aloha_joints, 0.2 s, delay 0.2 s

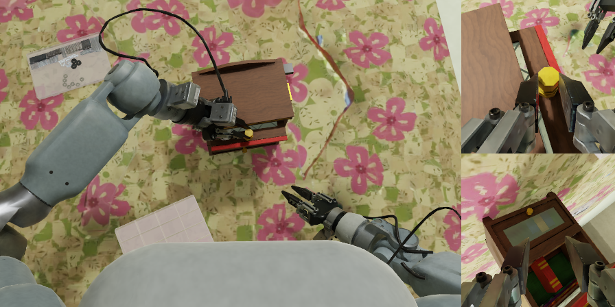R joints -69 29 -32 93 -112 -20 12, 279 -146 134, 58 66 -48, -43 75 51, 36. L joints 35 -56 16 -91 -2 15 65, 392 -37 267, -9 -73 -68, -99 16 -5, 18. Camera 97 6 1200, 26 0 -97, -2 -100 0
[0.604, -0.979, 0.285, -1.583, -0.043, 0.270, 1.141, 0.17, -1.201, 0.514, -0.560, 1.628, -1.950, -0.347, 0.201, 0.36]

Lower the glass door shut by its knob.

[0.604, -0.979, 0.285, -1.583, -0.043, 0.270, 1.141, 0.16, -1.201, 0.514, -0.560, 1.628, -1.950, -0.347, 0.201, 0.36]
